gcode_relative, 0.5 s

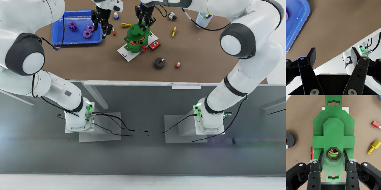R 410 14 163, -18 18 -97, 73 68 0, 40. L 332 246 193, -28 31 -91, -74 -67 0, 68. Camera -281 14 1001, 31 -1 -95, 1 -100 1

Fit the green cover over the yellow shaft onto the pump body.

T1 G91 G1 X0.2 Y-0.2 Z0.1 A0.0 B0.0 C0.0 S0.6
T2 G91 G1 X0.1 Y0.1 Z0.4 A0.0 B0.0 C0.0 S67.5
